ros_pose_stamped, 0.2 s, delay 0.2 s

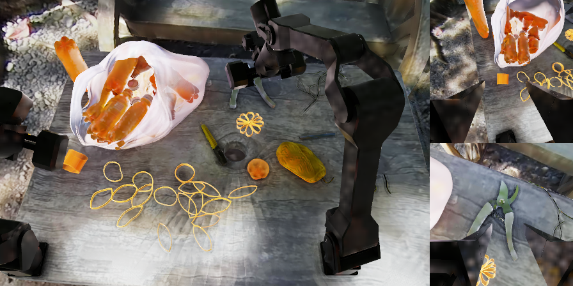R 438 -178 38, 32 9 -94, 28 -96 0, 55. L 189 266 160, 50 -16 -85, -29 -96 1, 73. Camera -137 -64 718, 50 0 -87, 0 -100 0
right_pose: {position: {x: 0.4383, y: -0.1784, z: 0.0379}, orientation: {x: -0.976, y: -0.137, z: -0.166, w: 0.023}}
right_gripper: {position: 0.0549}
left_pose: {position: {x: 0.1894, y: 0.2663, z: 0.1595}, orientation: {x: 0.952, y: -0.143, z: 0.269, w: 0.044}}
left_gripper: {position: 0.0727}

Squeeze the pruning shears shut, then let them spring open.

right_pose: {position: {x: 0.4500, y: -0.1529, z: 0.0369}, orientation: {x: -0.985, y: 0.001, z: -0.170, w: -0.004}}
right_gripper: {position: 0.0850}
left_pose: {position: {x: 0.1894, y: 0.2662, z: 0.1595}, orientation: {x: 0.951, y: -0.143, z: 0.269, w: 0.043}}
left_gripper: {position: 0.0724}
